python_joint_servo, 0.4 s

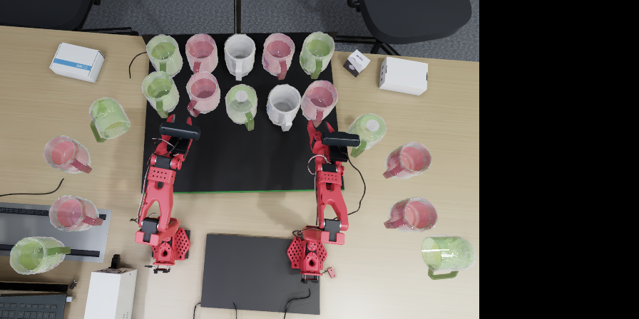R joints 2 -5 25 6 91, 317 -200 134, 90 -4 -44, -5 -100 -1, 37. L joints 7 -16 10 37 92, 291 162 181, 84 -9 -53, -12 -99 -1, 35. Camera 2 0 919, 25 1 -97, 6 -100 0
right.servo_j([0.035, -0.082, 0.431, 0.105, 1.591])
right.gripper.move(0.037)
left.servo_j([0.118, -0.276, 0.177, 0.653, 1.600])
left.gripper.move(0.035)

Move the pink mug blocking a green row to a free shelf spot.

right.servo_j([0.042, 0.200, 0.237, 0.021, 1.589])
right.gripper.move(0.035)
left.servo_j([0.111, -0.280, 0.177, 0.653, 1.594])
left.gripper.move(0.036)
